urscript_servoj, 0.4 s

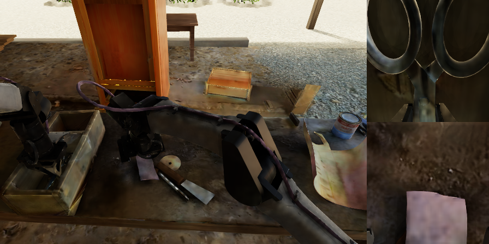R joints 52 154 144 -57 12 30, 397 145 51, 40 17 -90, 35 -94 -2, 73. L joints 13 106 71 -54 0 12, 323 382 54, 0 0 -100, 0 -100 0, 15. Camera -83 13 558, 78 0 -62, 0 -100 0
servoj([0.9101, 2.6836, 2.5049, -0.9872, 0.2136, 0.5178]) # right
rq_move(48) # right
servoj([0.2220, 1.8581, 1.2342, -0.9390, 0.0013, 0.2155]) # left
rq_move(213) # left

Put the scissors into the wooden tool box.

servoj([0.9031, 2.7458, 2.5456, -1.0052, 0.2137, 0.5197]) # right
rq_move(51) # right
servoj([0.2203, 1.8989, 1.2591, -0.9493, -0.0034, 0.2138]) # left
rq_move(255) # left
